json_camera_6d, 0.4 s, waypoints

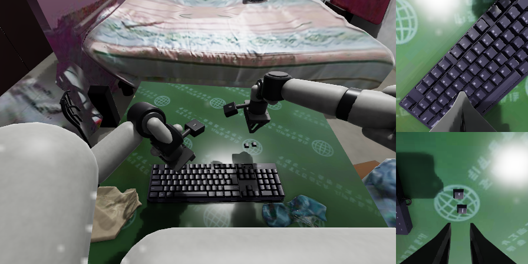R 194 -12 708, 0 69 72, -2 -72 69, 20. L -48 94 591, 21 49 85, 72 51 -47, 0. Base. Camera 591, 1 -70 -72
{"right": {"position": [0.194, -0.012, 0.708], "rotation": [-1.000, 0.011, -0.015, -0.018, -0.723, 0.691], "gripper": 0.020}, "left": {"position": [-0.048, 0.094, 0.591], "rotation": [0.666, -0.705, 0.244, 0.716, 0.512, -0.475], "gripper": 0.000}, "base": [0.000, 0.000, 0.000]}

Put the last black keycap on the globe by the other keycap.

{"done": true}
